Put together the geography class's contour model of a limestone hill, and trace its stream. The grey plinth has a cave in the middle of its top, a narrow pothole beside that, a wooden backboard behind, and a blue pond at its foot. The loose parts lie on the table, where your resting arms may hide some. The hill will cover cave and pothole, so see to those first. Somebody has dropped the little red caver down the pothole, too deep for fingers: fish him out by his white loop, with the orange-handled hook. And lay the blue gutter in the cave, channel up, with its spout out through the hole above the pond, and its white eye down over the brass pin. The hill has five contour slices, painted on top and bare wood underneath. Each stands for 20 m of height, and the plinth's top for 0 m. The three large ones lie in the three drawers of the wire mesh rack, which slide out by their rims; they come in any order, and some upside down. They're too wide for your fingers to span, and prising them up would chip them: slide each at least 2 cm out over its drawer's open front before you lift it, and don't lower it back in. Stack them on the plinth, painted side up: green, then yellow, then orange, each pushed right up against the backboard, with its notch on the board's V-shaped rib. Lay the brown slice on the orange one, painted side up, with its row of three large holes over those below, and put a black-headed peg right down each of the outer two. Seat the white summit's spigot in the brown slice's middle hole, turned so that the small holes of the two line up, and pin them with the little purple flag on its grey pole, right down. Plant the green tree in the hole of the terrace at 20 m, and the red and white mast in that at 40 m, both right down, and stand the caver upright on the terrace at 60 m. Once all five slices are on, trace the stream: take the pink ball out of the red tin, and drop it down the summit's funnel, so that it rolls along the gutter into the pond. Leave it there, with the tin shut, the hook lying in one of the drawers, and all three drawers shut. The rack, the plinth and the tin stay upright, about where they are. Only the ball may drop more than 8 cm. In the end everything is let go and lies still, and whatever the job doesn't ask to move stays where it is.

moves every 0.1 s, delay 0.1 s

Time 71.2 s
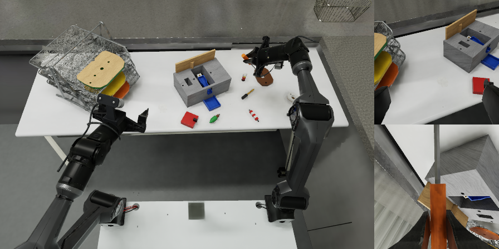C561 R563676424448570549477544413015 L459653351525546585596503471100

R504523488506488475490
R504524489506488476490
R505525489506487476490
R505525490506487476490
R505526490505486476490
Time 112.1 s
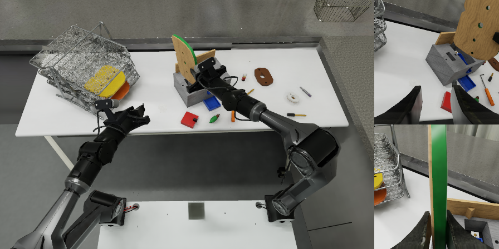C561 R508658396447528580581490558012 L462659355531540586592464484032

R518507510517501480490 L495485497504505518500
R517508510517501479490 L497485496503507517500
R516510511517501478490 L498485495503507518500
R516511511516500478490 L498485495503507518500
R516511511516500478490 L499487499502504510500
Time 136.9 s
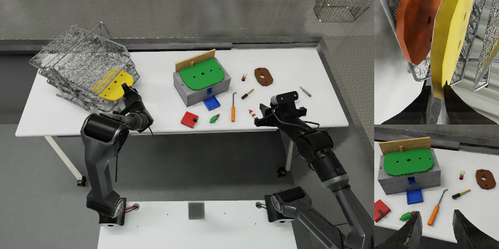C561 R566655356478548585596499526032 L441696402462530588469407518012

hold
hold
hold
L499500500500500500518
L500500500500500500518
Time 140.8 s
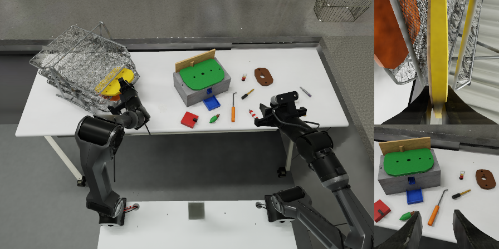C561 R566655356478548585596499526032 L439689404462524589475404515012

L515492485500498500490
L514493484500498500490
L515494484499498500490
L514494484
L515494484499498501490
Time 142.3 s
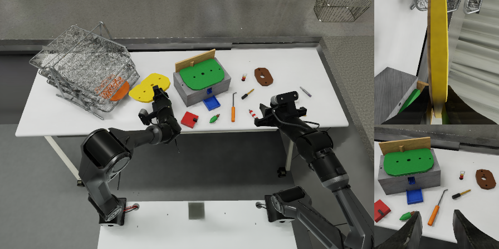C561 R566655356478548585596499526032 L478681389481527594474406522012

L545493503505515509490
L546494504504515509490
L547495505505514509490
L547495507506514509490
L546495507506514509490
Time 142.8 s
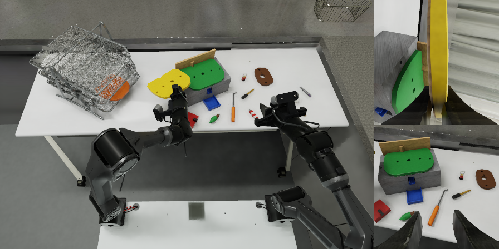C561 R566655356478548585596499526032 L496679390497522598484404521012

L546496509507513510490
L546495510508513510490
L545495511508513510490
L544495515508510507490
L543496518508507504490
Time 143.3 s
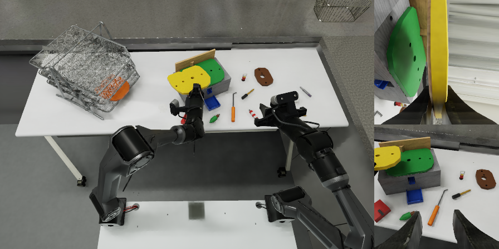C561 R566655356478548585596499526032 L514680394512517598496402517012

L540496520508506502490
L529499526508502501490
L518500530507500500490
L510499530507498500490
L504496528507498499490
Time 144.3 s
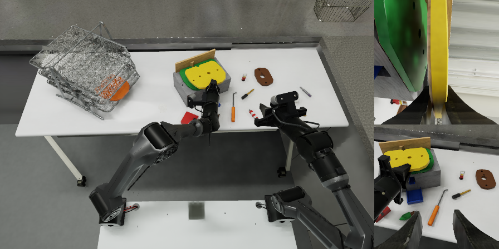C561 R566655356478548585596499526032 L530689407515511598496401512012

L497480504505500500490
L497482504505500500490
L497485502504500500490
L498494501
L499504500
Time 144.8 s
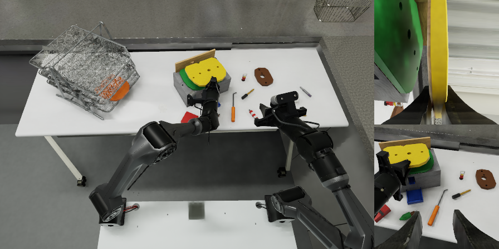C561 R566655356478548585596499526032 L530686408515508598497400509012

L500511500
L500512500
L500514500
L500514499
L500515499
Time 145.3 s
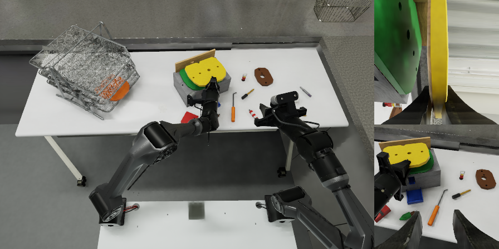C561 R566655356478548585596499526032 L530687408515506599496400507012

L500516499
L500516499
L499513499
L499510499
L499508499
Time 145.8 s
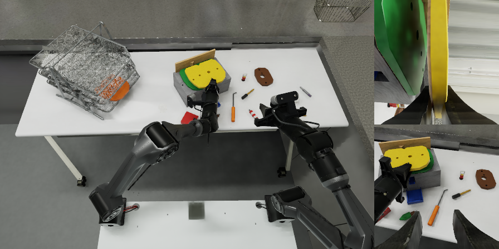C561 R566655356478548585596499526032 L530690409515506599496400507012

L499507499
L498507499
L498507499
L499506499
L499505499
L499504499
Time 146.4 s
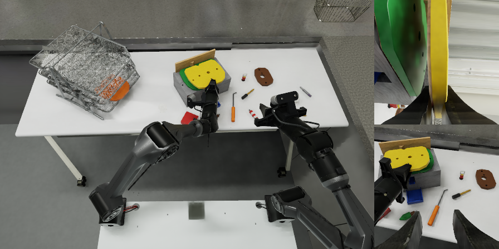C561 R566655356478548585596499526032 L530691409515506599496400507012

L499503499
hold
hold
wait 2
L497503499
L494505498
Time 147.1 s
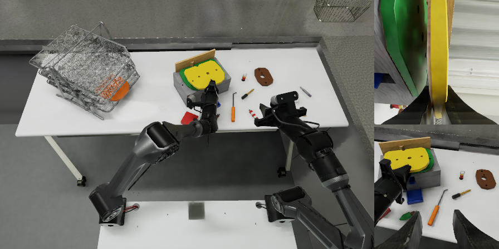C561 R566655356478548585596499526032 L529692408515507599496400507012

L493505498500499500490
L495502499
L498498501
L498497501
L499497501
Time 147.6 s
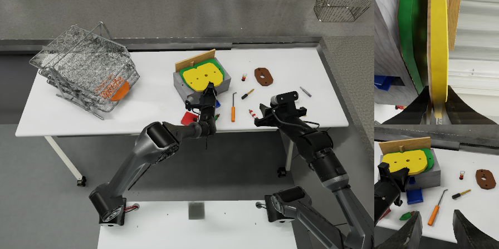C561 R566655356478548585596499526032 L528694408514507599497400508012

L499497501
L499497501
L499500501
L499503501
L500505501500500500514
L501507500
L501507500499500500517
L501508500499500500508
L501508500
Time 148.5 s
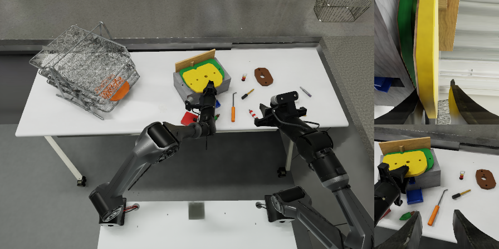C561 R566655356478548585596499526032 L527694408514506599497400507030

L500507500
L501506501
L501506501
L501505500
L501503500
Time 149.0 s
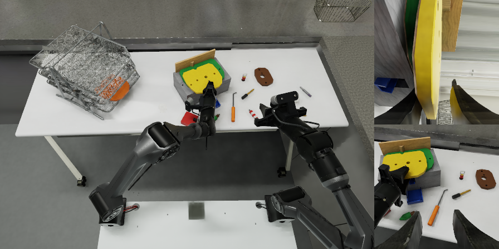C561 R566655356478548585596499526032 L527695408513506599497400507031

L500503500
L500503500
L501502500
L501502500
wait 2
L504502493
L508502486
L510503480499501500500
L510503477
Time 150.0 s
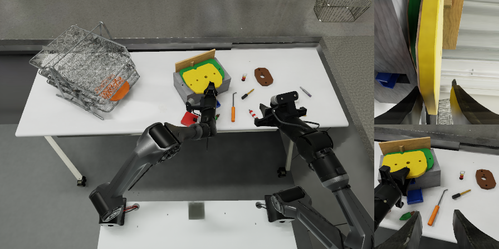C561 R566655356478548585596499526032 L529696406514506599496400507031

L504499483
L499493491
L495488496
L494488497
L492493502
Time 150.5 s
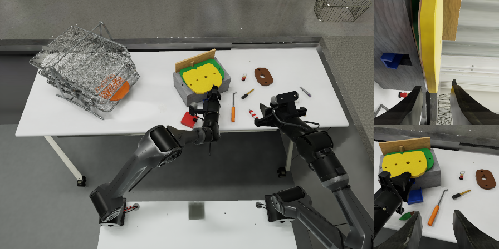C561 R566655356478548585596499526032 L532694402516507599496400507031

L491497507
L490500510
L490501512
L491500513
L492499513
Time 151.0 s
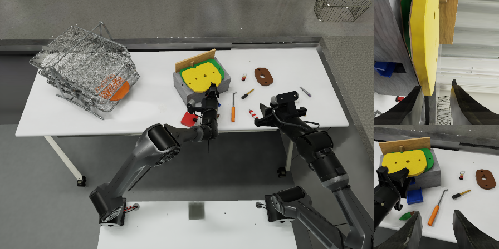C561 R566655356478548585596499526032 L529693404515507599496400508031

L493499513
L493500513
L494500512
L494501510
L494501509
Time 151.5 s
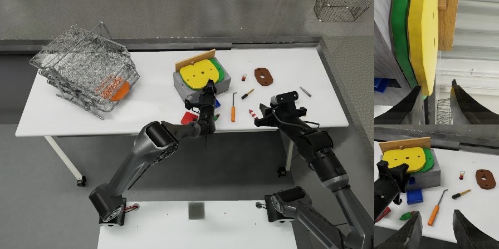C561 R566655356478548585596499526032 L527693408515507599496400508031

L494501509
L494501508
L494500507
L493500506
L492500506
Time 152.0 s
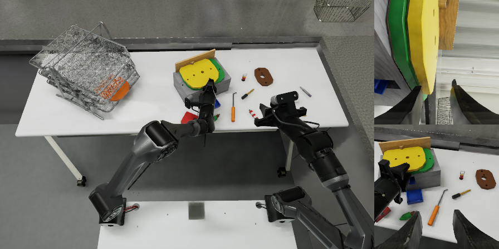C561 R566655356478548585596499526032 L528693409516507598497400508031

L495500500
L498499496
L500499492
L501499492
L501500491
L503500489
L504500487
L505500486
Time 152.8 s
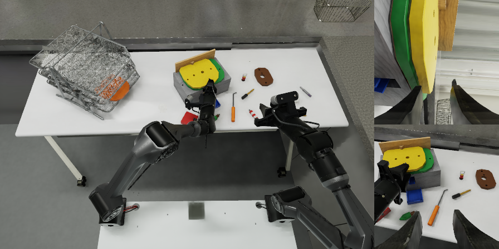C561 R566655356478548585596499526032 L528693408515507599496400508031

L505500486
L505498487
L503498490
L501498492
L500498494
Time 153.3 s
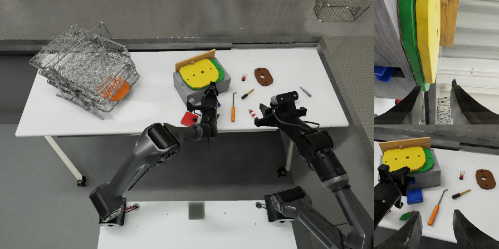C561 R566655356478548585596499526032 L529693406515507599496400508031

L500498494
L501498494
L501499494
L501499495
L500499497
hold
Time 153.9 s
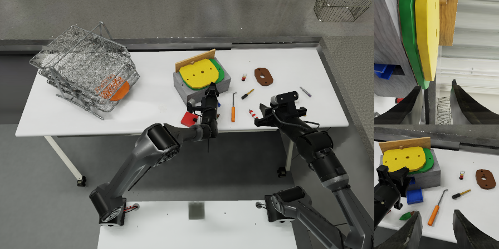C561 R566655356478548585596499526032 L529693404515507599496400508031

hold
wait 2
L486488490495500496500
L473476480491499491500
L463480482489497490500
L460491489490496491500
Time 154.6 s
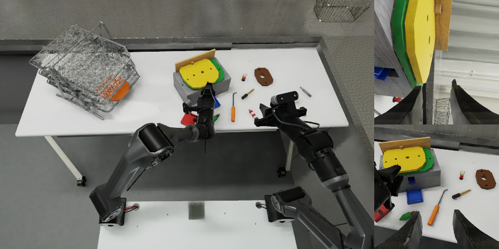C561 R566655356478548585596499526032 L524687400514511598492401512031

L457504495489495494500
L469511500491496496500
L469513501492495497500
L465515502492494497500
L460517502491493497500
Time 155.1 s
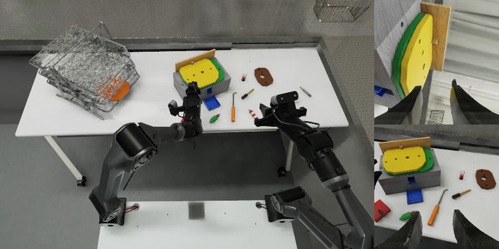C561 R566655356478548585596499526032 L509684397507519598483404520031

L469516503492495497500
L469517503492494497500
L465520503492493497500
L460522503491492497500
L470520503493493497500
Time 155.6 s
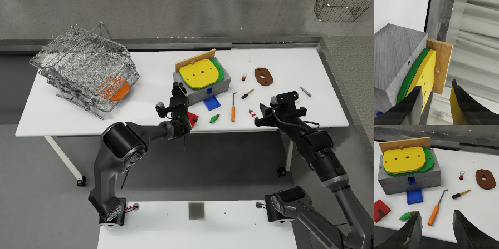C561 R566655356478548585596499526032 L494686397499526597477406525031

L470521504493493497500
L466523504492492497500
L460526504491491497500
L469523504493492498500
L470524504493492497500
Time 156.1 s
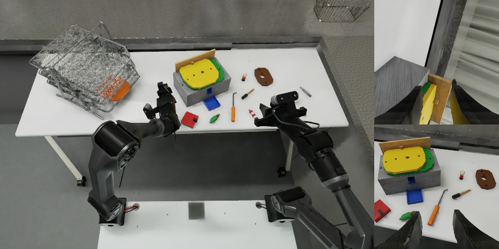C561 R566655356478548585596499526032 L479689398488531594471408527031

L467526505493491497500
L461530505492490497500
L469527504492492498500
L470529504492492497500
L466532505492491497500
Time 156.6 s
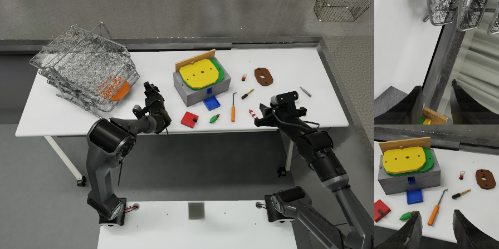C561 R566655356478548585596499526032 L466693400478535591465410526031

L462535506491489497500
L470532504492491498500
L471532504492491497500
L470532506493491497500
L468532507493491496500
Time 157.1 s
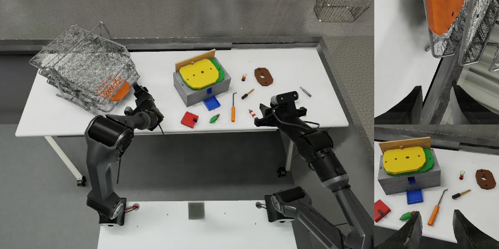C561 R566655356478548585596499526032 L453698402468540586459412526031

L471529507494491496500
L483523505495495497500
L493519503496497497500
L499517501496499497500
L500516501497499497500
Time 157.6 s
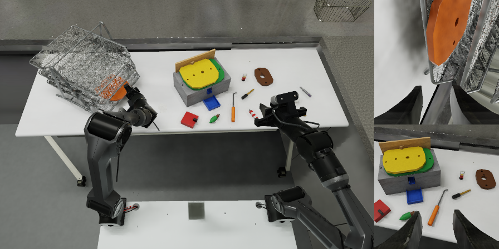C561 R566655356478548585596499526032 L444703403461543581456414525031

L500516501497499498500
L500516501497499498500
L500512501497500498500
L500507501
L494505502
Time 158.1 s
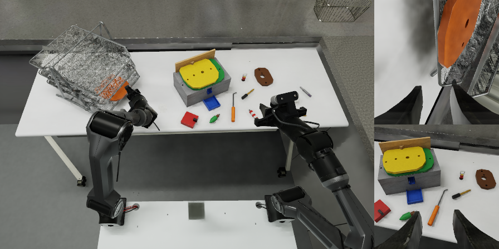C561 R566655356478548585596499526032 L444706403462546580455415527031

L488504503
L486504504
L491502503
L494502501
L494502501
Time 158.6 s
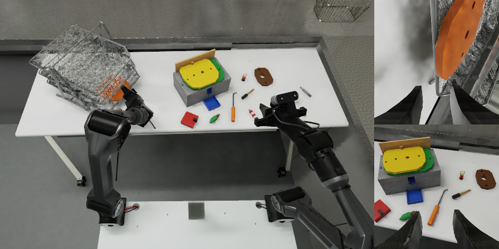C561 R566655356478548585596499526032 L440707405461547579452416526031

L493503501
L492504501
L491504500
L493504500
L496503499
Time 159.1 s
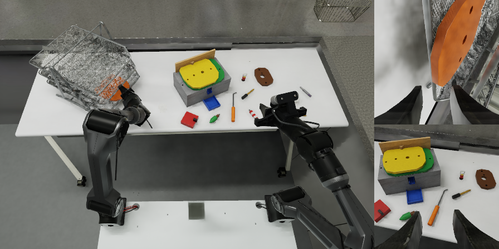C561 R566655356478548585596499526032 L437708406462546580452416526031

L498503498
L499502497
L499502497
L500502497
L500502497
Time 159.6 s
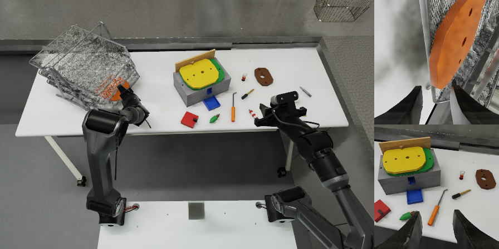C561 R566655356478548585596499526032 L437708406462547580453416526031

L500501498
hold
hold
hold
L498501502
L497503505501501501500
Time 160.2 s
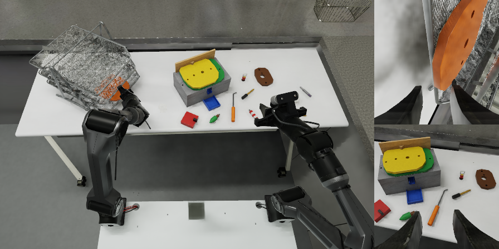C561 R566655356478548585596499526032 L436709405462547580453416527031

L497503505
L497504506
L497503508
L498501507
L498499509
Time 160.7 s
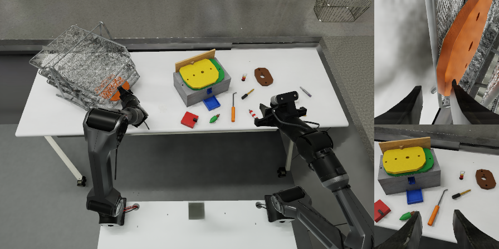C561 R566655356478548585596499526032 L435711406463547580455416529031

L497499510
L498498509
L499498506
L500497505
L500497504
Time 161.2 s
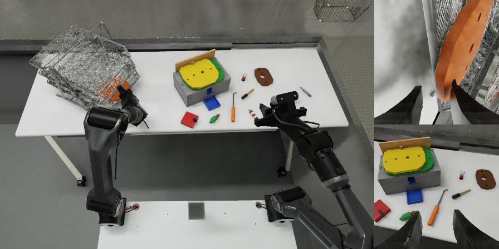C561 R566655356478548585596499526032 L434712408462547580455415528031

L500497504
L500497504
L501497504
L501498502
hold
L500500500500500500479
L500500500500500500479
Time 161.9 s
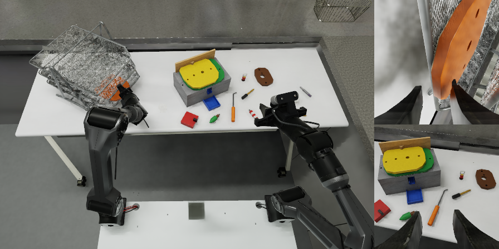C561 R566655356478548585596499526032 L435711409463546580455415527026

L500500500500500500489
hold
hold
hold
L500501500499500500506
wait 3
L501500499
L503498499
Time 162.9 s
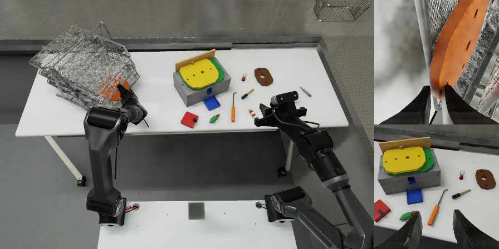C561 R566655356478548585596499526032 L434711409462546580455415527014

L502498499
L501499499
L501499499
L501499499
L501499499
L501499499
L501499499
L501499499
L507499495
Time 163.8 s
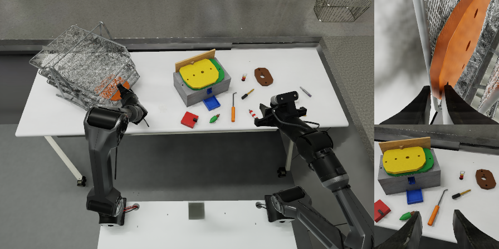C561 R566655356478548585596499526032 L434711409462546580455415528014

L513499492
L516500490
L514499490
L511499492
L507499494
